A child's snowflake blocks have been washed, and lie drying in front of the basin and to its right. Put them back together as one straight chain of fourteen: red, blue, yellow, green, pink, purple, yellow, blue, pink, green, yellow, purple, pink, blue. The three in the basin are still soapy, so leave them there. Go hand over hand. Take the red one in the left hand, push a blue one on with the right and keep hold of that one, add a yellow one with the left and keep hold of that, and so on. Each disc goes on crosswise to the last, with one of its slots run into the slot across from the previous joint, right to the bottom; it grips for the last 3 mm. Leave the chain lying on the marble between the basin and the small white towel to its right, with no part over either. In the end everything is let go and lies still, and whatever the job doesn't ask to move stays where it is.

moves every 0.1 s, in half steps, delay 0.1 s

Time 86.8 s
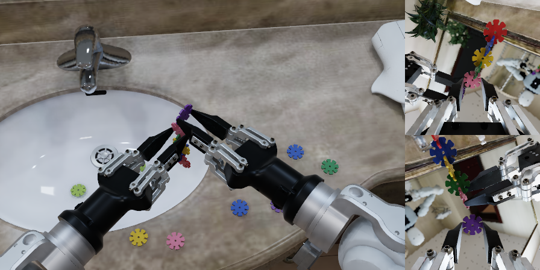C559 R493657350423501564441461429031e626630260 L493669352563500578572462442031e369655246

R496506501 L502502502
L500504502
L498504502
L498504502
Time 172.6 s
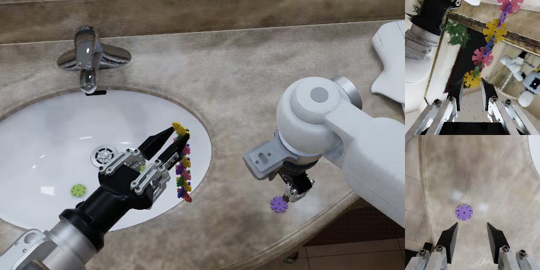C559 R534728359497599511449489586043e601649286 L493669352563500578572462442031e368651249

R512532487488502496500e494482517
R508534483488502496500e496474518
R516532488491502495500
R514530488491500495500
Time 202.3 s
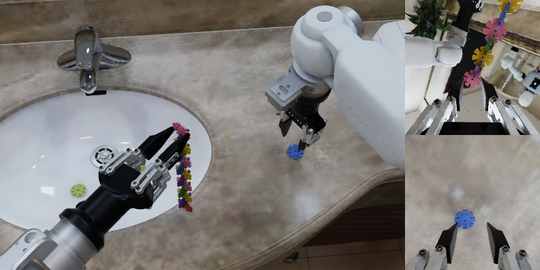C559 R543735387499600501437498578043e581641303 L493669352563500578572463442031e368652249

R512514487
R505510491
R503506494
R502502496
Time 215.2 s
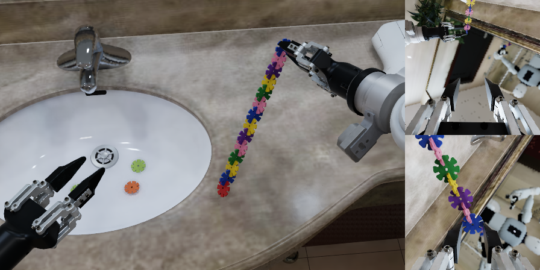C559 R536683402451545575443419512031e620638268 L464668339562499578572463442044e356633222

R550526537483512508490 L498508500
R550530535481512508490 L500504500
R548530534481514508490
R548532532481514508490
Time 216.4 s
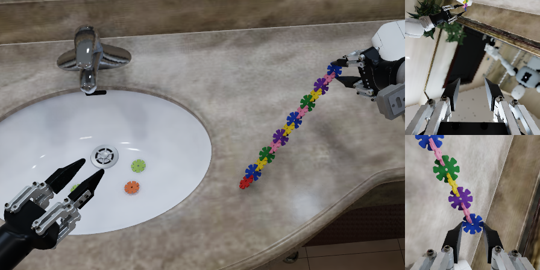C559 R563712413461570560464428560031e610644279 L464669339562500578572462442044e356633222

R529558494475516509490 Le501508492
R527550495479514509490 Le501510492
R514524500489510507490
R512518500489508505490
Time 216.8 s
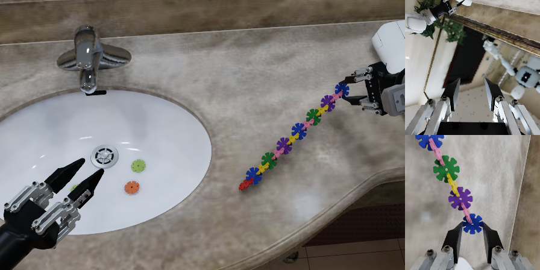C559 R570725411462577551475438575031e605648283 L464669339562500578573462442044e356634221

R509522495489508505490
R508520497491508505490
R508516499491506505490
R506512499494504503490
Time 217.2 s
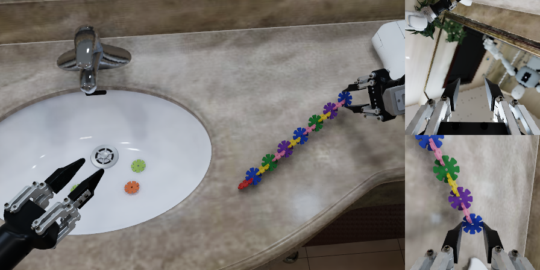C559 R572731409462580546480444581031e603649284 L464669339562500578573462442044e356634221

R504504502496504503490
R502502502498504504490
R502502502498504504490
R502504500496504503490
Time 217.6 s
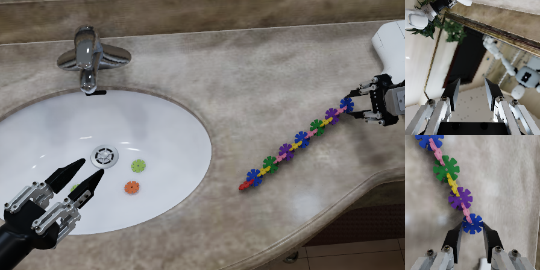C559 R573733408462581544483447583031e602650285 L464669339562500578573462442044e356635221

R502508500496504503490
hold
R498494504
R498492504
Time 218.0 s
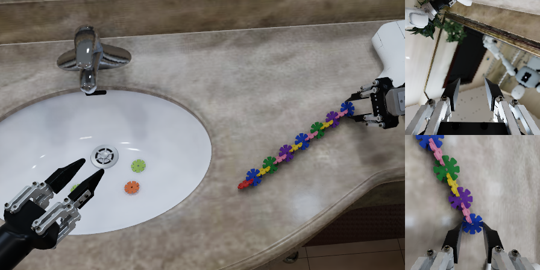C559 R573735408462582543484449584031e601650286 L464669339562500578573462442044e356635221

R498492504
R499494504
R499494504
R501494504
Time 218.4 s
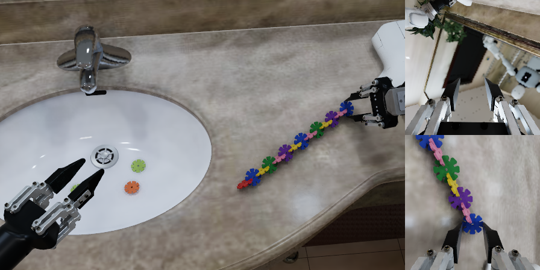C559 R573735408462582543485448584031e601650286 L464669339562500578573462442044e356635221

R501496504
hold
hold
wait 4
R498500500500500500514
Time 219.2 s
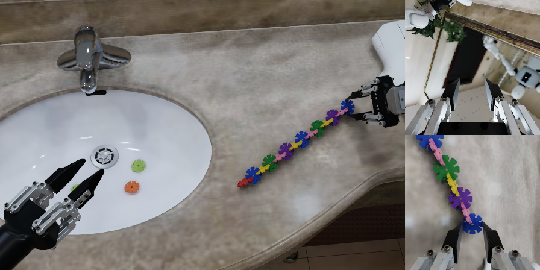C559 R573734408462582543485448584031e601650286 L464669339562500578573462442044e356635221

R498500500500500500511
R498500500500500500507
hold
hold
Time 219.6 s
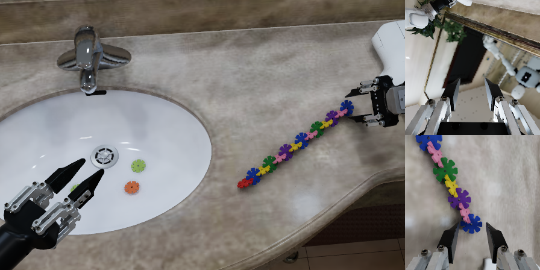C559 R573734408462582543485448584040e601650286 L464669339562500578573462442044e356635221

hold
R505492495
R509482489
R521462480
R526446473
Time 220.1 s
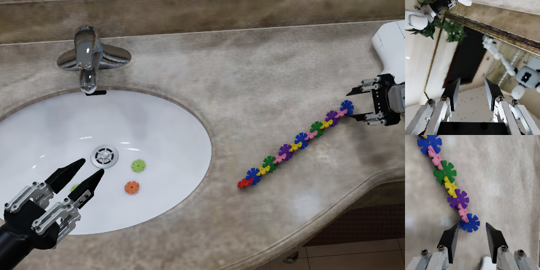C559 R574730406461582543485448584040e604648284 L464669339562500578573462442044e356635221

R523434479
R518432482
R511426489
R511422493
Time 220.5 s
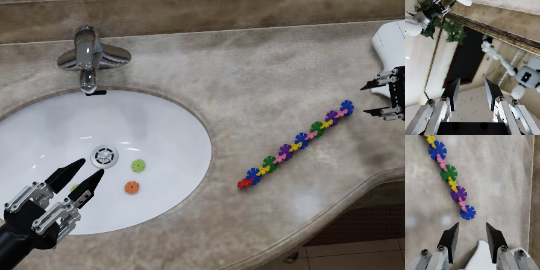C559 R578717402462582543485449585040e611644279 L464669339562500578573462442044e356635221

R509426495
R508430497
R506456499
R504482502
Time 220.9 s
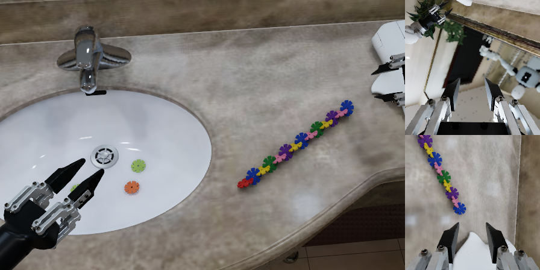C559 R579705402461581544485448584040e614640277 L464669339562500578573462442044e356635221

hold
hold
hold
hold
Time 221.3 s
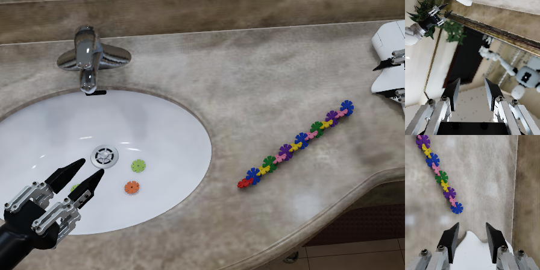C559 R579704402461581544485448584040e614639277 L464669339562500578573462442044e356635221

hold
hold
hold
hold
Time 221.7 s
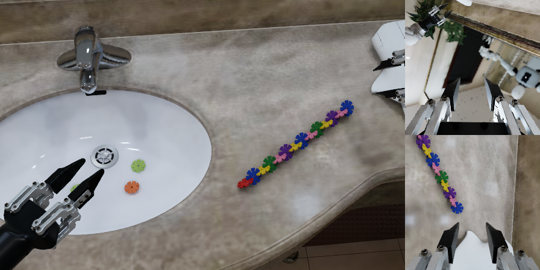C559 R579705402462581543485448584040e614639277 L464669339562500578573462442044e356635221

hold
hold
hold
hold
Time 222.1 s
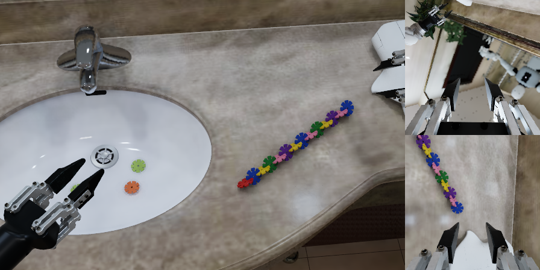C559 R579705402462581543485448584040e614639277 L464669339562500578573462442044e356635221

done
